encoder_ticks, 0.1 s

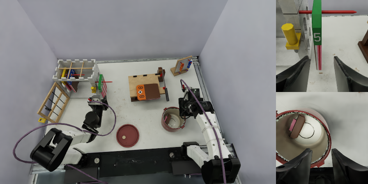R joints -1 62 53 -57 1 2, 217 -311 150, 42 -2 -91, -4 -100 0, 34. L joints -31 83 15 70 -27 -1, 349 182 163, 100 -7 3, -8 -100 3, 40. Camera -99 -21 995, 49 -3 -87, -7 -100 -1
2040,2749,2651,1398,2057,2066,34,1691,2991,2219,2840,1738,2040,40

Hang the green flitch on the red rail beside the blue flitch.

2040,2749,2651,1398,2057,2066,34,1726,3047,2258,2835,1778,2046,41
